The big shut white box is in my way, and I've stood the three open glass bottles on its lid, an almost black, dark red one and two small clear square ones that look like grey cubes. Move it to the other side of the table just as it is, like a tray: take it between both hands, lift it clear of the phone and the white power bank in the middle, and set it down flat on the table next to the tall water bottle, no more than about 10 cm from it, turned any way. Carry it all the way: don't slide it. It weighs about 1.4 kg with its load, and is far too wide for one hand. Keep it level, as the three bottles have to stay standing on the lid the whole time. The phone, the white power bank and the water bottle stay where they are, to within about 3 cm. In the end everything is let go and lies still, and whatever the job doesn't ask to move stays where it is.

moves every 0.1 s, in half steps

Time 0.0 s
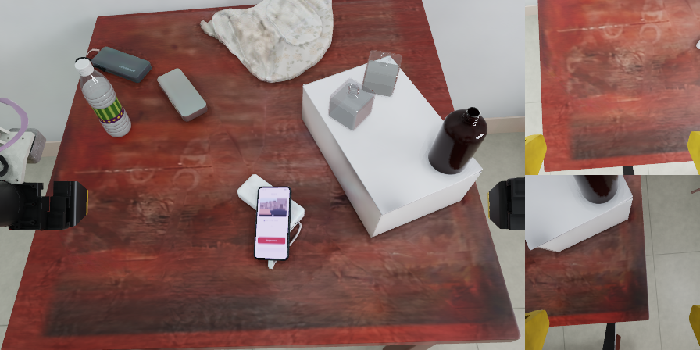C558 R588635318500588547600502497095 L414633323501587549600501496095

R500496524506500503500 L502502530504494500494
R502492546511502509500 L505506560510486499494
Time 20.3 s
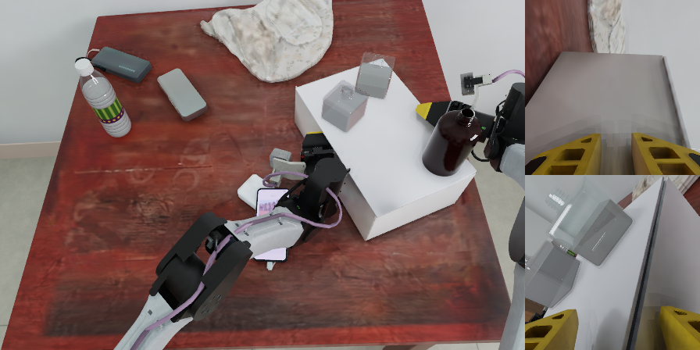C558 R574678398416512552542576550055 L517687391498512599497401512020

R391428447489466511500 L568438472510540481508
R389416447493466511500 L564432473510540481508
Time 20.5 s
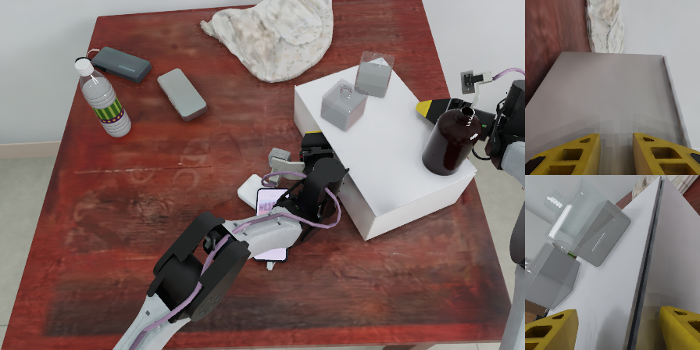C558 R573675398416513552542577549055 L516686390498512599497401512023

R385410445497468510500 L560430473511540483514
R391424447497468508500 L566440475511540483510
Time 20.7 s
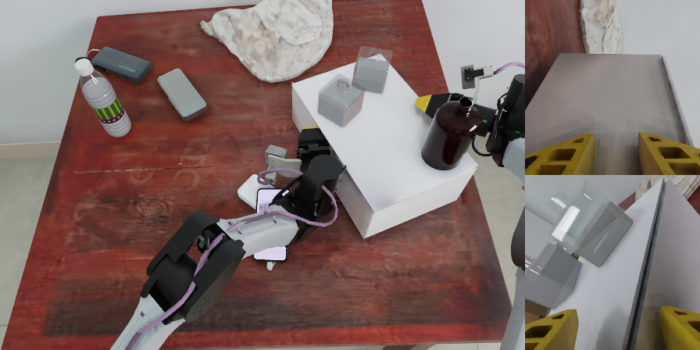C558 R571671397416513553542576549055 L515682390499512599496401512030

R391428445497468508500 L564446473509540487507
R389430445497468508500 L560448471509540487511
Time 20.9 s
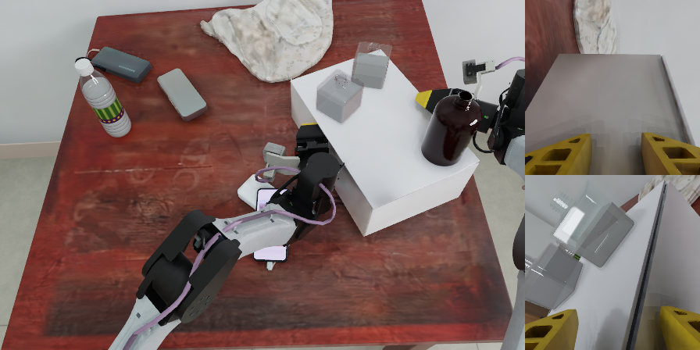C558 R571667397416513553543576549055 L514680389499511599496401511035

R385430441495468508500 L554448470507542491510
R383424441497470508500 L552440470509542491513
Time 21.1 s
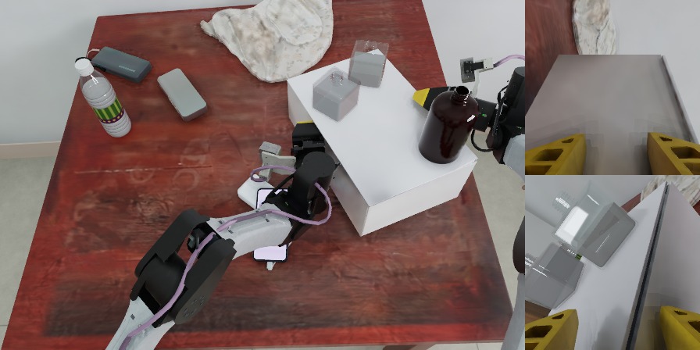C558 R568665396416513553543576548055 L512678389500511599496401511042

R383420439499470508500 L552434470511542489509
R387424439499470508500 L554436470511540487511
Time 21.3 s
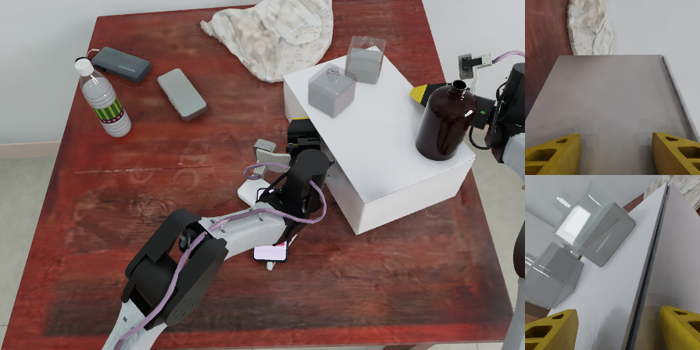C558 R566661395417513554543576548055 L510675388500511599497401511048

R389430439499468508500 L556440471513540487507
R397444444499466508500 L562450475513540485506
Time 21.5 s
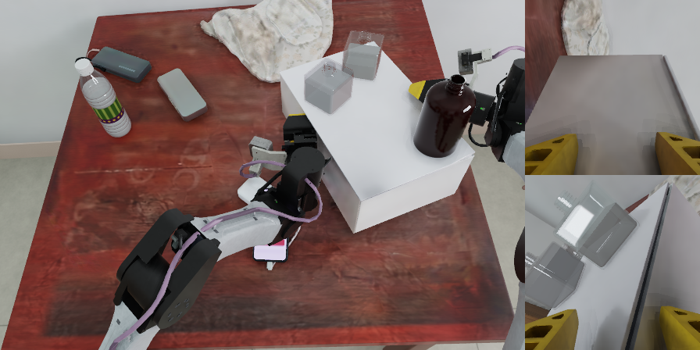C558 R564657394417513554543576549055 L508672387500510599496401510052

R401458446497466508500 L566458477513540485500
R408468449497468506500 L572466478511540485500
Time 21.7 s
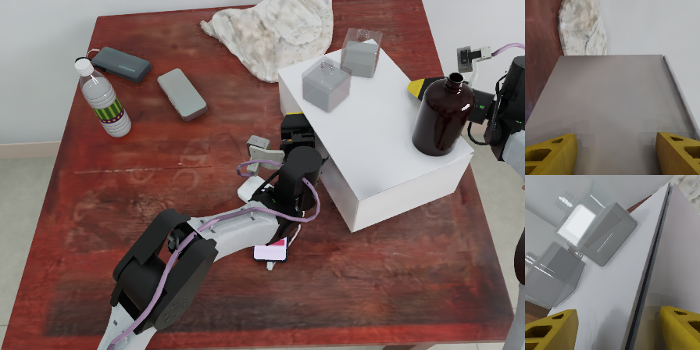C558 R564656394416512553543575550055 L507671387500510600496401510052

R410472449495468506500 L576470478511540485500
R412472451497468508500 L576468478511538485500
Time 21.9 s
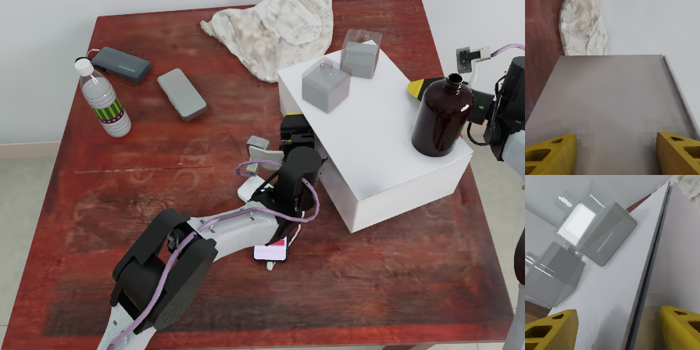C558 R564657394416513553543576549055 L507671387501510599496401510052

R412468451497468508500 L576466478511538485500
R412468451499468508500 L577466480511538485500
